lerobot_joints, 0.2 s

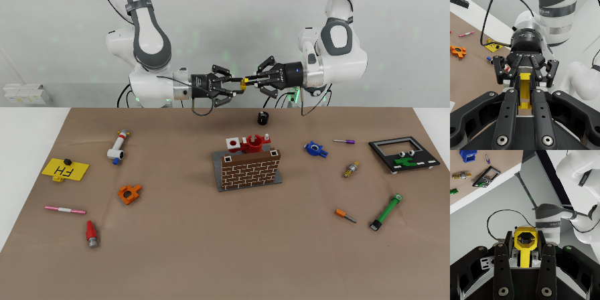R joints 7 -14 16 -143 99 104 81, 354 13 297, -15 98 -11, -86 -7 50, 40. L joints -26 -25 1 -146 -92 113 86, 373 41 334, 0 -98 -17, -83 -10 55, 14. Camera 1058 -40 876, -60 1 -80, 0 100 1
{"right_j1.pos": 7.0, "right_j2.pos": -13.8, "right_j3.pos": 16.1, "right_j4.pos": -142.8, "right_j5.pos": 98.5, "right_j6.pos": 103.6, "right_j7.pos": 80.9, "right_grip.pos": 45, "left_j1.pos": -25.6, "left_j2.pos": -24.7, "left_j3.pos": 1.0, "left_j4.pos": -145.8, "left_j5.pos": -91.8, "left_j6.pos": 112.8, "left_j7.pos": 86.1, "left_grip.pos": 16}

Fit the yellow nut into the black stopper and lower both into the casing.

{"right_j1.pos": 7.0, "right_j2.pos": -13.6, "right_j3.pos": 16.0, "right_j4.pos": -142.8, "right_j5.pos": 98.6, "right_j6.pos": 103.3, "right_j7.pos": 81.1, "right_grip.pos": 60, "left_j1.pos": -25.5, "left_j2.pos": -24.8, "left_j3.pos": 1.0, "left_j4.pos": -146.0, "left_j5.pos": -92.0, "left_j6.pos": 112.8, "left_j7.pos": 86.4, "left_grip.pos": 0}
